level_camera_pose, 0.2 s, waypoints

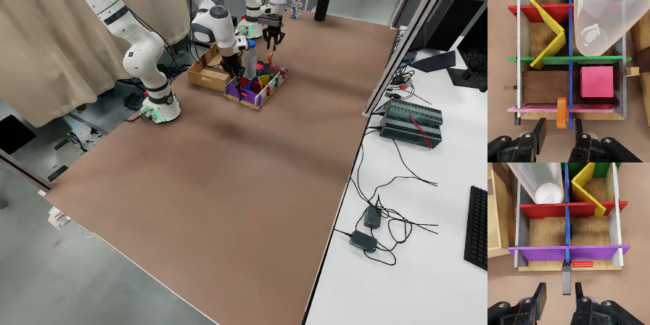R -58 674 1035, 13 96 25, 84 3 -54, 38. L 152 673 1334, -8 99 -15, -83 2 55, 38. Camera 858, -2 81 59, 100 2 0
R486669509513596525584503446038 L538668584492599485417502555038

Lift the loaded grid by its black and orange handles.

R486669508516596524584500445038 L538669583491599486416500555038
